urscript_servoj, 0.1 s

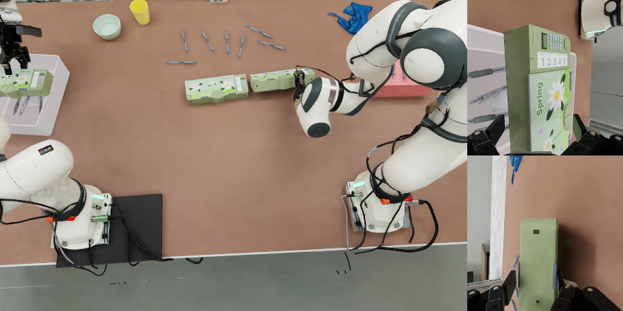R joints 26 16 14 -152 -132 126 -110, 447 -289 76, 86 -3 -51, -51 -10 -86, 54. L joints 33 58 -27 -60 34 62 99, 481 774 145, -80 2 -60, -60 2 80, 89. Camera -247 -3 1105, 35 -2 -94, -5 -100 0
servoj([0.4508, 0.2755, 0.2470, -2.6533, -2.2978, 2.1988, -1.9264]) # right
rq_move(100) # right
servoj([0.5675, 1.0163, -0.4743, -1.0558, 0.6013, 1.0770, 1.7357]) # left
rq_move(2) # left

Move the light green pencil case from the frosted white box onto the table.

servoj([0.4578, 0.3452, 0.2456, -2.6255, -2.3089, 2.1506, -1.9024]) # right
rq_move(55) # right
servoj([0.5810, 1.0076, -0.4672, -1.1264, 0.6073, 1.1117, 1.7199]) # left
rq_move(0) # left
